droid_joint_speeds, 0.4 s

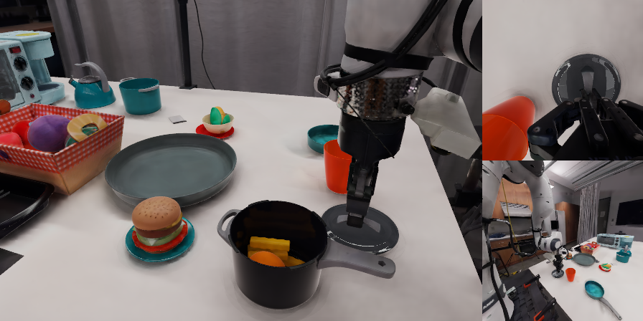R joints 6 22 6 -151 -16 172 26, 388 103 32, -3 -2 -100, -1 100 -2, 12. Camera 387 499 339, 37 -78 -50, -91 -41 -2

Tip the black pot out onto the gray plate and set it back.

[0.02, 0.00, -0.01, 0.00, -0.02, 0.01, 0.02, 0.65]
